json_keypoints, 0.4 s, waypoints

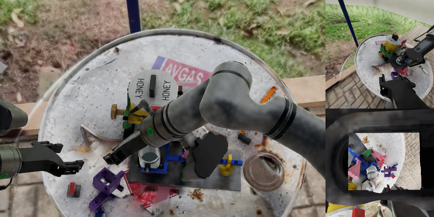R 331 140 121, 4 57 -82, -80 51 32, 21. L 323 234 119, 43 -43 -79, -59 -80 12, 55. Camera 12 29 846, 51 2 -86, 4 -100 0
{"right": {"points": [325.8, 71.0, 219.1, 347.3, 129.5, 114.5, 314.8, 150.4, 127.5]}, "left": {"points": [272.1, 286.2, 214.0, 300.9, 204.2, 123.0, 345.6, 264.3, 114.3]}}

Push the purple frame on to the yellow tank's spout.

{"right": {"points": [313.5, 89.8, 148.4, 347.9, 139.5, 38.5, 289.9, 177.8, 62.1]}, "left": {"points": [272.1, 286.3, 214.0, 300.7, 204.0, 123.1, 346.0, 264.8, 114.3]}}
